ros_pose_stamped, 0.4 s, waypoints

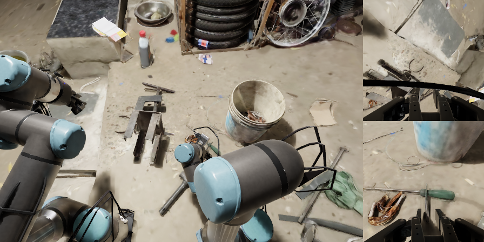R 368 -145 35, 42 -37 -83, -67 -75 0, 31. L 377 342 437, 49 -1 -87, 70 60 39, 30. Camera -88 -15 989, 56 -1 -83, -1 -100 1
right_pose: {position: {x: 0.3680, y: -0.1453, z: 0.0352}, orientation: {x: 0.894, y: -0.341, z: 0.273, w: 0.104}}
right_gripper: {position: 0.0310}
left_pose: {position: {x: 0.3770, y: 0.3420, z: 0.4367}, orientation: {x: 0.431, y: 0.866, z: 0.109, w: 0.231}}
left_gripper: {position: 0.0298}

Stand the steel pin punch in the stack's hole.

right_pose: {position: {x: 0.3769, y: -0.1496, z: 0.0180}, orientation: {x: 0.892, y: -0.345, z: 0.272, w: 0.103}}
right_gripper: {position: 0.0313}
left_pose: {position: {x: 0.3770, y: 0.3419, z: 0.4368}, orientation: {x: 0.431, y: 0.866, z: 0.109, w: 0.231}}
left_gripper: {position: 0.0295}
